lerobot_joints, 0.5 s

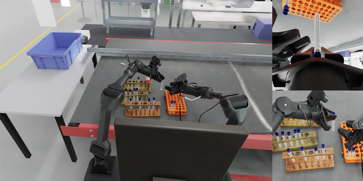R joints 13 86 -50 -69 -30 55, 400 -102 203, 69 65 -31, -68 73 0, 31. L joints -25 115 -113 -42 54 56, 430 -51 250, 29 -77 -57, 93 36 0, 14. Camera -548 135 927, 78 -2 -63, -2 -100 0
{"right_j1.pos": 12.6, "right_j2.pos": 86.3, "right_j3.pos": -50.4, "right_j4.pos": -68.7, "right_j5.pos": -30.3, "right_j6.pos": 54.9, "right_grip.pos": 38, "left_j1.pos": -25.2, "left_j2.pos": 115.5, "left_j3.pos": -113.4, "left_j4.pos": -42.5, "left_j5.pos": 54.4, "left_j6.pos": 55.9, "left_grip.pos": 17}

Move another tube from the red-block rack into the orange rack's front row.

{"right_j1.pos": 18.5, "right_j2.pos": 93.3, "right_j3.pos": -60.2, "right_j4.pos": -67.1, "right_j5.pos": -25.2, "right_j6.pos": 56.2, "right_grip.pos": 40, "left_j1.pos": -25.2, "left_j2.pos": 115.5, "left_j3.pos": -113.4, "left_j4.pos": -42.5, "left_j5.pos": 54.4, "left_j6.pos": 55.9, "left_grip.pos": 12}
